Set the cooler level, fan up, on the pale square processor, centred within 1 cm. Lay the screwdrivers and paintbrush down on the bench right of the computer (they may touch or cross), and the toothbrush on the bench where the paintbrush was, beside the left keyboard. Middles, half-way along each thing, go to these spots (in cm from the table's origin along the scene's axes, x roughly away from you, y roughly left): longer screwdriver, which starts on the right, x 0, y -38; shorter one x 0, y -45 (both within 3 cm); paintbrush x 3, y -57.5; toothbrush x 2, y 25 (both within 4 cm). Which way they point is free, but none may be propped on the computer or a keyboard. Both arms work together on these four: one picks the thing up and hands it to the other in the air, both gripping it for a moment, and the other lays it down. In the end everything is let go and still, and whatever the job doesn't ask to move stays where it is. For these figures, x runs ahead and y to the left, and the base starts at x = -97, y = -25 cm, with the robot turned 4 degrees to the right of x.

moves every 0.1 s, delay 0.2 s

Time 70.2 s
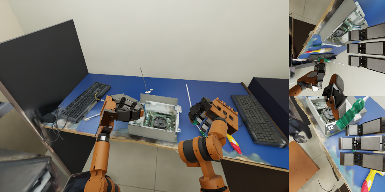C539 R567634364444583497417444503017e563629249 L498604355595530501478564573047e414638248 E500537

R511554495479510487500e504495533
R509538497485507491500
R506524498490504494500
R503510500495502497500
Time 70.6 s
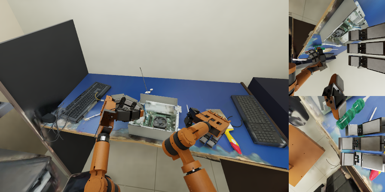C539 R570657362458588478411465528017e563627259 L498604355595530501478564573047e414638248 E500537

R501502500e506501506
Re506503503
hold
hold
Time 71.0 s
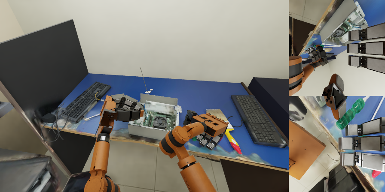C539 R571659362460588476411467531017e563627262 L498604355595530501478564573047e414638248 E500537

hold
R500507500
R500515500
R501522500
R501525499e517508504
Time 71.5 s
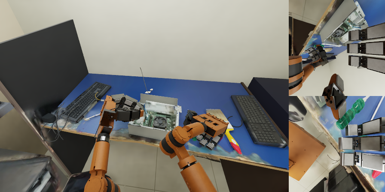C539 R571661362459588477411467531017e565628262 L498604355595530501478564573047e414638248 E500537

R501519499e519508507
R502513499
R501504500499500500511
R500500500500500500511
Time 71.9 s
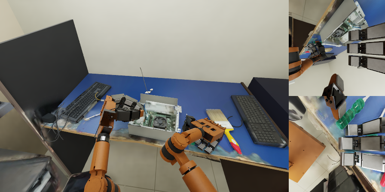C539 R571668362460589477410468530021e570630263 L498604355595530501478564573047e414638248 E500537

R500500500
R500498500
hold
hold
